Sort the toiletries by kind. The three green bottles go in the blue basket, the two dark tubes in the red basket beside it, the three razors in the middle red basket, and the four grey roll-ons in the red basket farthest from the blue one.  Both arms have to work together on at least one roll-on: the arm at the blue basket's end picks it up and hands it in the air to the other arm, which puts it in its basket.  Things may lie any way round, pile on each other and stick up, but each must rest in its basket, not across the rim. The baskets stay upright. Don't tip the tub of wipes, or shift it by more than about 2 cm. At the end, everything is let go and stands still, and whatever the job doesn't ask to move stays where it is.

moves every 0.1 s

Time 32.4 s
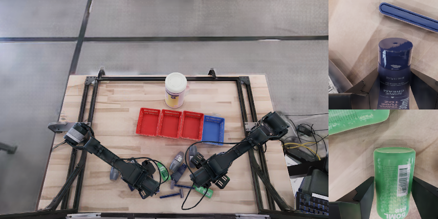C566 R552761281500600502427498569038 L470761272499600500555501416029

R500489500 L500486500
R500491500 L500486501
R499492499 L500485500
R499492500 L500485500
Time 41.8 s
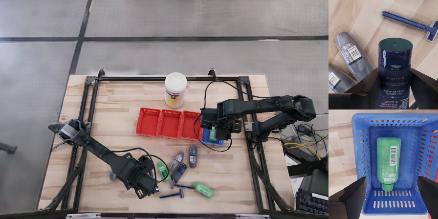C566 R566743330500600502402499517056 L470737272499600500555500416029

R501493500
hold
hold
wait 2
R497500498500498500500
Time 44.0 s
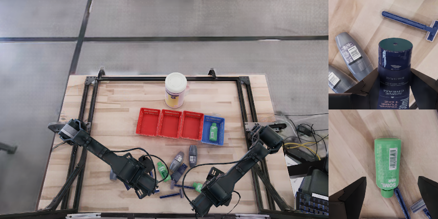C566 R547749258499600501449500414056 L470737272499600500555500416029

hold
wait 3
L509501504500497499490
L533502515498490495490
L565503535497481489490
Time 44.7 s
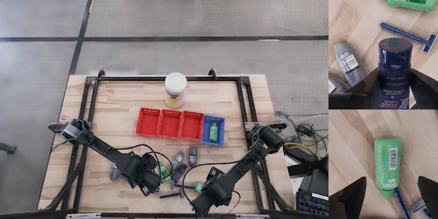C566 R547749258499600501449500414056 L479738276504600499562497422029

L589504559496473484490
L599504584497467481490
L596502606498464480490
L583500617499465480490
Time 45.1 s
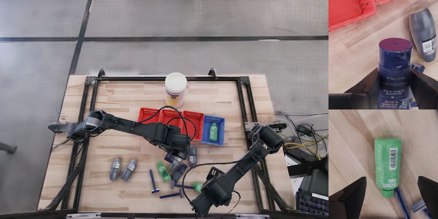C566 R547749258499600501449500414056 L516740310529596503586475456029

L564499617500469482490
L542499600501475485490
L522498564501484491490
L508499525500494496490
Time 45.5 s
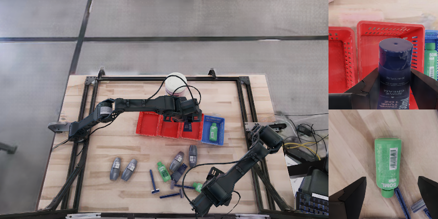C566 R547749258499600501449500414056 L531740344542589515590460483029

L503499504
hold
hold
hold
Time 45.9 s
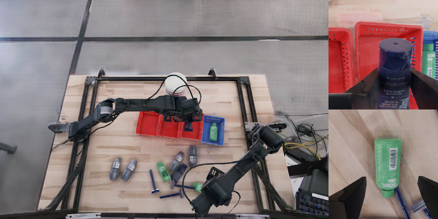C566 R547749258499600501449500414056 L532740344543589514590459483029

hold
L498501501501504502490
L496503502501508504490
L495504502501510505490
L496505503502511505490
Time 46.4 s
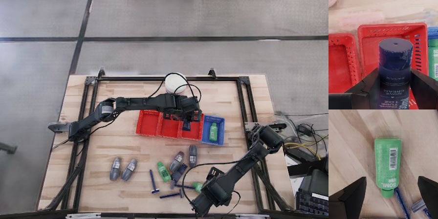C566 R547749258499600501449500414056 L531741345540591511589464473029

L500509501501507503490
L504512498
L505514499
L505514498
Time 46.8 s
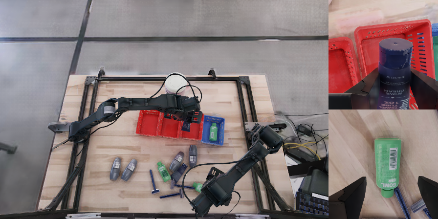C566 R547749258499600501449500414056 L532745345539592510589466469029

L503513498
L503511498
L505512498
L505514498
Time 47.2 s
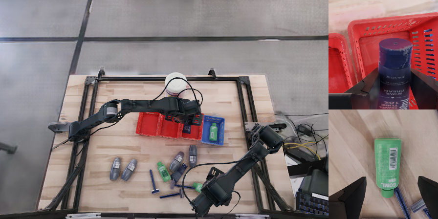C566 R547749258499600501449500414056 L533750344538592510589466469029

L505515498
L504509499
L503508498
L503507500
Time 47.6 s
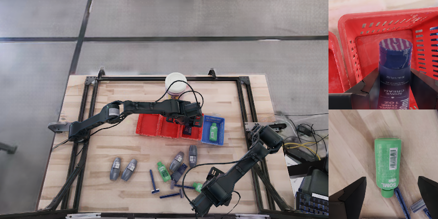C566 R547749258499600501449500414056 L535754343538592510589466469029

L502506499500500500514
L502505499500500500505
L501502500
hold
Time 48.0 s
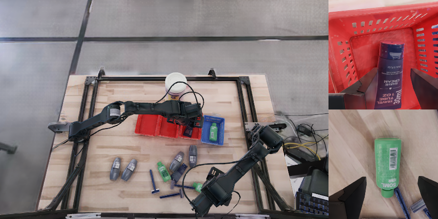C566 R547749258499600501449500414056 L535756343539592510589466469034

L497496500
L495490501
L495488501
L495488501
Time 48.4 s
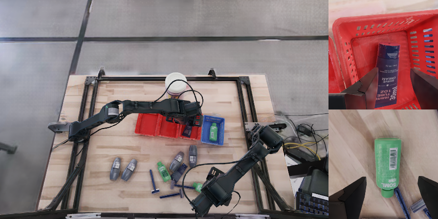C566 R547749258499600501449500414056 L534752344539592510589466469033

L495487501
L495486501
L495486502
L496488502
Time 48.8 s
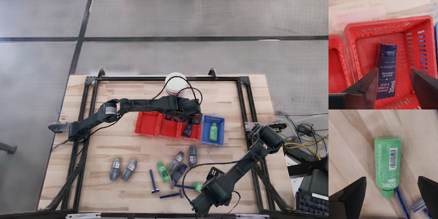C566 R547749258499600501449500414056 L532747344539592510589466469033

L496488501
L495487501
L495486501
L495486501
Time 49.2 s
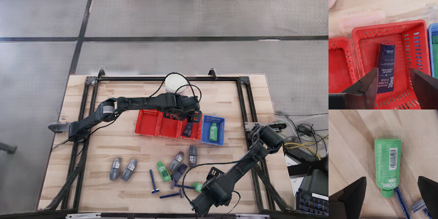C566 R547749258499600501449500414056 L530742345539592510589466469033

L496490501
L496489501
L495487501
L495485501500500499500
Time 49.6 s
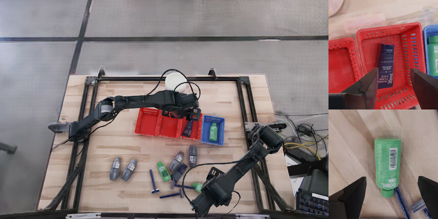C566 R547749258499600501449500414056 L529737345539592510589466469033

L495486502
L496490501
L498496500
hold
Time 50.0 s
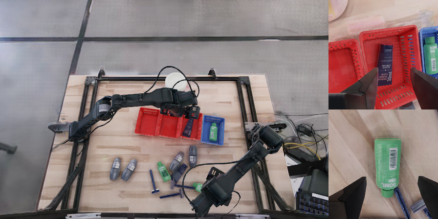C566 R547749258499600501449500414056 L527734346539591510589465469033

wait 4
L500500496
L499502488498498501500
L497506475496496502500
L495508463494495503500
L492512453492494505500
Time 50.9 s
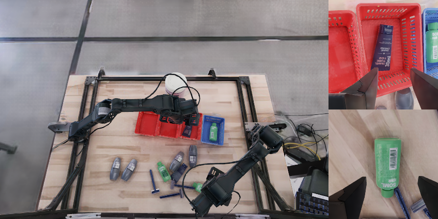C566 R547749258499600501449500414056 L526736335536593507591467476033

L488512446491492506500
L484513440490490507500
L479514436491490509500
L475514434492489509500
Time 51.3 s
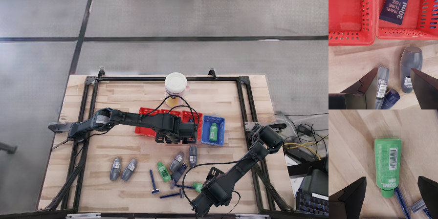C566 R547749258499600501449500414056 L519741311526597500596474492033

L470515436493488510500
L467515438494488511500
L464512442495488511500
L463512447497488510500
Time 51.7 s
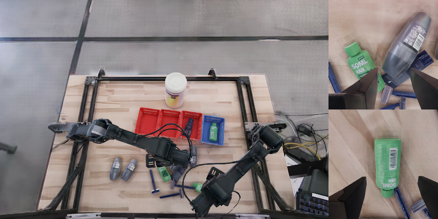C566 R547749258499600501449500414056 L505746287513599497599488509033

L463511452499488509500
L465509459500489508500
L468507467500491507500
L473506474501492506500
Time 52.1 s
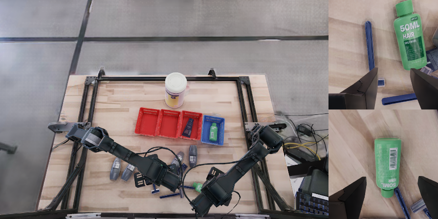C566 R547749258499600501449500414056 L491749272503600498597498523033

L480504482501494505500
L488502490501497503500
L495501497
L499501499
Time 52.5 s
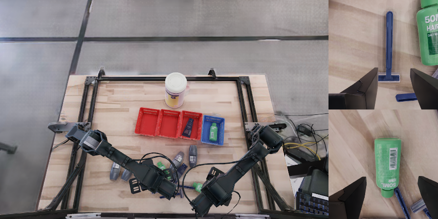C566 R547749258499600501449500414056 L487749268499600500596501527033

hold
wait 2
L500506500
L499512499
L498515499
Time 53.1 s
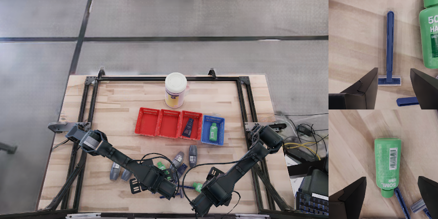C566 R547749258499600501449500414056 L487752268499600500596501527033

L498515499
L498514499
L499513499
L499514500
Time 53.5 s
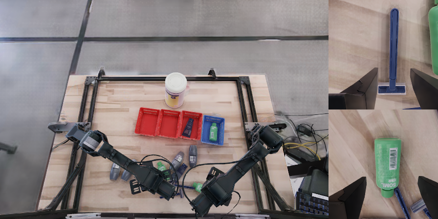C566 R547749258499600501449500414056 L486758268499600500596501527033

L500510500
L500509500
L500509500
L500510500
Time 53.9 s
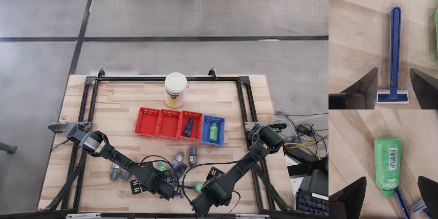C566 R547749258499600501449500414056 L486762268499600500596501527033

L500508500
L500506500
L499505500
L499504500
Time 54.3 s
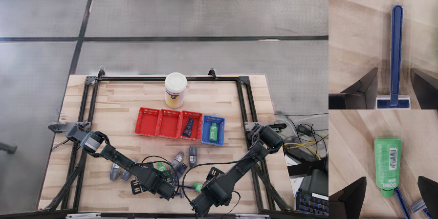C566 R547749258499600501449500414056 L486764268499600500596501527033

L500503500
L500502500500500500467
L499502500500500500467
L499502501500500500479
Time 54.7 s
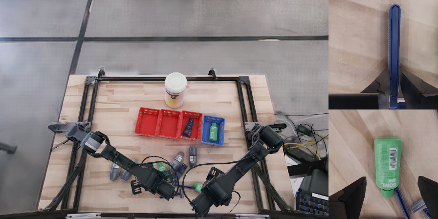C566 R547749258499600501449500414056 L486764268500600500596500527009

L500500500500500500492
L500500500500500500492
L499501500500500500492
L499494500
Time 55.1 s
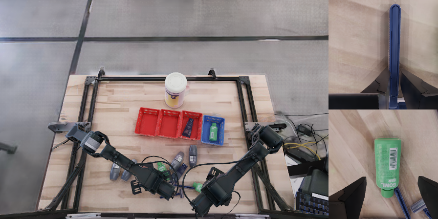C566 R547749258499600501449500414056 L486764268500600500596500527009

L499489501
L500487499
L500486500
L500485501
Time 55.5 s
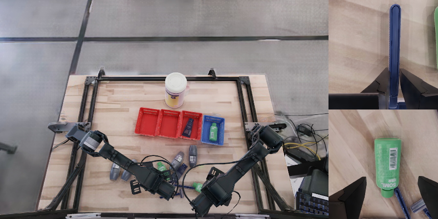C566 R547749258499600501449500414056 L486759268500600500596500527009

L500483501
L499485500
L500485500
L500489500
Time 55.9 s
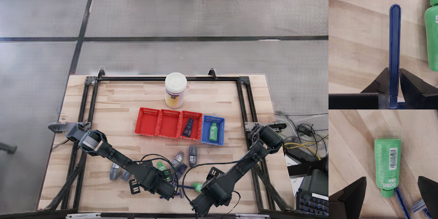C566 R547749258499600501449500414056 L486754268500600500596500527009

L500489500
L499487501
L499485501
L499484501
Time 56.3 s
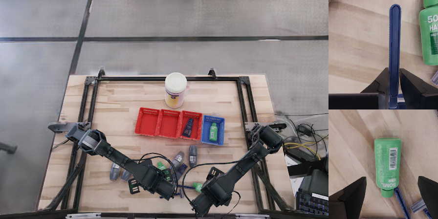C566 R547749258499600501449500414056 L486749268500600500596500527009

L499485500
L500489500
L500495500
hold
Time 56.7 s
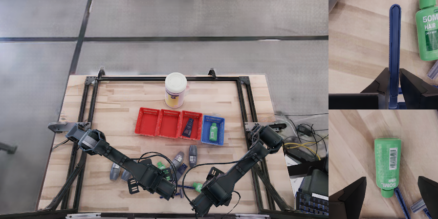C566 R547749258499600501449500414056 L486745268500600500596500527009

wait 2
L502500503
L507500510500502500492
L514500522500504500492
L520500534500507499492
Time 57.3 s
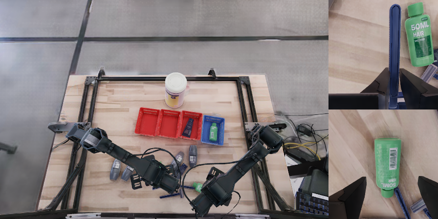C566 R547749258499600501449500414056 L490745274500600499597500524009

L525500544500508498492
L526501552501509499492
L525501559501511499492
L523501563501512499492
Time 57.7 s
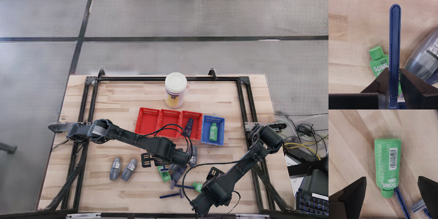C566 R547749258499600501449500414056 L500745294501600499599499510009

L520501567502512498492
L517501569502512498492
L512501567501511499492
L507501563501510499492
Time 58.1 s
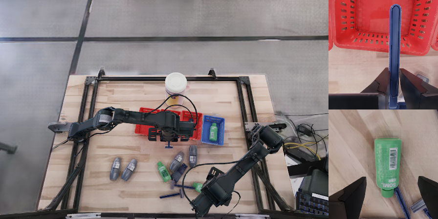C566 R547749258499600501449500414056 L507746321503600499600497495009

L504501556501509499492
L501501547502508499492
L500500534501506499492
L499500520501504500492
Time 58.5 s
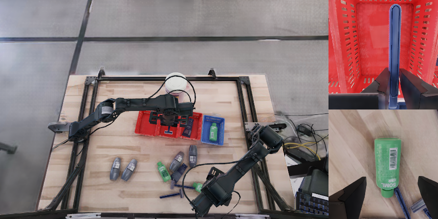C566 R547749258499600501449500414056 L508746338504600500599496485009

L500500508
hold
hold
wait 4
L500506500
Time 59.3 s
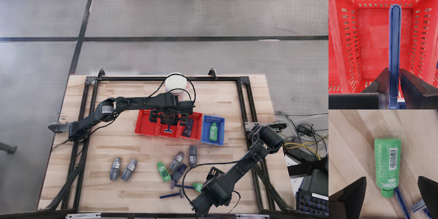C566 R547749258499600501449500414056 L508747339504600500599496484009

L500512500500500501492
L500516499
L500515500500500502492
L500513500
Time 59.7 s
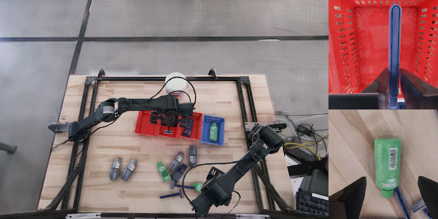C566 R547749258499600501449500414056 L508752339502600500599498484010

L501512499
L501514499499500501492
L500516500
L500516500499500502492
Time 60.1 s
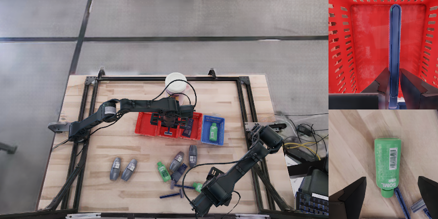C566 R547749258499600501449500414056 L508757339500600500599500484010

L500513499
L500510500
L500508500
L500507500500500500514
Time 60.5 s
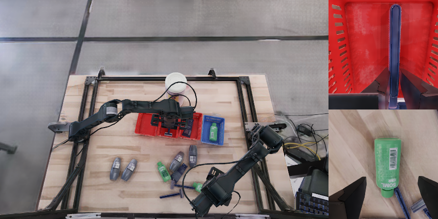C566 R547749258499600501449500414056 L508761339500600500599500484010

L500505499500500500508
L499503499500500501506
hold
L500494499
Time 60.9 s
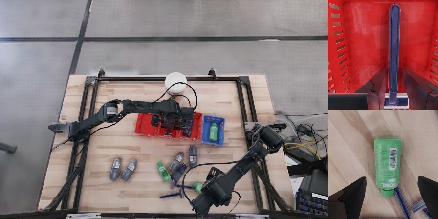C566 R547749258499600501449500414056 L508762339499600500599501484017

L500489499
L500487499
L499487500
L500486499
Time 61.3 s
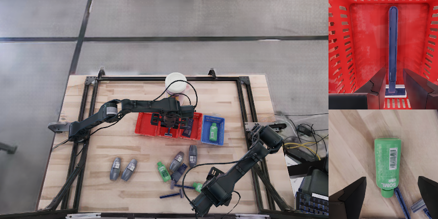C566 R547749258499600501449500414056 L508757339499600499599501484017

L500485499
L500484499
L499490500
L500490500500500498500
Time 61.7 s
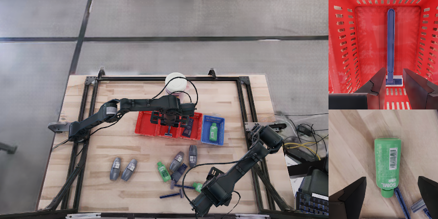C566 R547749258499600501449500414056 L508752339499600499599501484017

L500489499
L500485499500500497500
L499484499500500497500
L498491499
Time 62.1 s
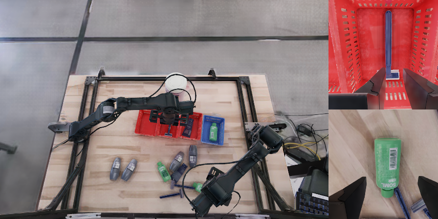C566 R547749258499600501449500414056 L508746339503600500599497484017

L500491500500500498540
L500488500500500497540
L500487499500500497529
L500493499500500498510
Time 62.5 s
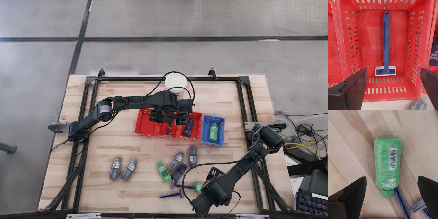C566 R547749258499600501449500414056 L508742339506600500599494484057

L500498499
hold
hold
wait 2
L501500497500501499500
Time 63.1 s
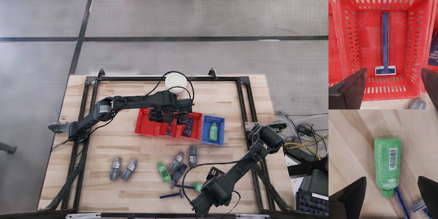C566 R547749258499600501449500414056 L508742339507600500598493484058

L504501488499503497500
L508503477498506494500
L510505466497509491500
L510505458496512489500
